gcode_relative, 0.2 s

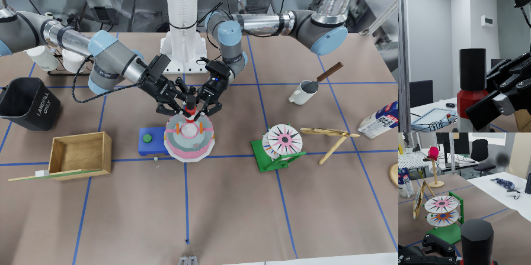R 528 12 288, 42 77 -48, 87 -48 -2, 36. L 524 19 251, 78 -63 -3, -63 -78 -2, 36. Camera 852 -1 823, -41 6 -91, 6 100 4

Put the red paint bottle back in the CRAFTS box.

T1 G91 G1 X0.0 Y0.0 Z0.0 A0.2 B-0.2 C0.0 S0.0
T2 G91 G1 X0.0 Y0.0 Z0.0 A0.0 B0.0 C0.0 S0.1
